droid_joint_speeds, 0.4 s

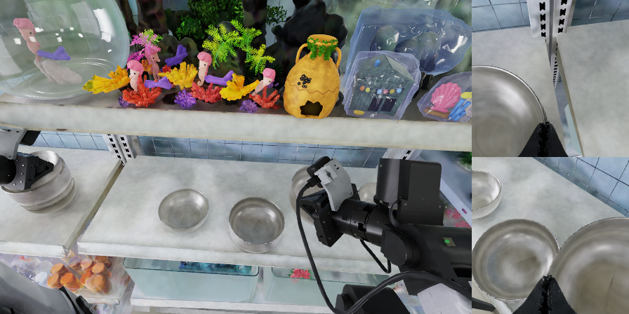R joints -6 25 29 -45 -33 -30, 194 -159 168, 69 47 -56, 60 -80 6, 2. L joints 46 88 61 -36 42 51, 321 403 154, 72 -22 -66, -27 -96 2, 3. Camera -83 -4 555, 73 -5 -68, -5 -100 2

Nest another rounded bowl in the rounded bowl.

[0.00, -0.01, 0.00, 0.00, 0.00, -0.01, 1.00, 0.00, 0.00, -0.01, 0.02, 0.00, -0.01, 1.00]
